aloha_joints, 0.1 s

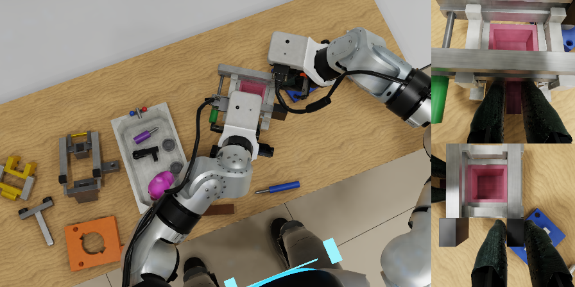R joints -62 -61 50 10 42 55 49, 350 -160 117, 28 40 -87, 83 -56 1, 14. L joints -55 15 -47 3 -86 57 56, 324 -79 73, 59 -40 -70, -56 -83 0, 12. Camera 85 78 951, 24 -10 -97, -38 -92 0
[-0.966, 0.257, -0.824, 0.046, -1.494, 0.987, 0.979, 0.16, -1.086, -1.065, 0.879, 0.167, 0.734, 0.968, 0.855, 0.19]

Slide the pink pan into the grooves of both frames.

[-0.967, 0.258, -0.820, 0.046, -1.505, 0.991, 0.984, 0.33, -1.086, -1.065, 0.879, 0.167, 0.734, 0.968, 0.856, 0.00]
